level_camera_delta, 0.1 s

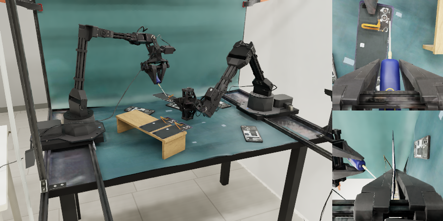R 58 432 1262, -56 1 83, 2 100 -1, 2. L -38 351 1306, 18 94 -30, -72 -8 -69, 27. Camera 553, 0 36 93, 100 -1 0

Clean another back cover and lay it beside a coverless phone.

R498498503501501500498 L507504490502505501473
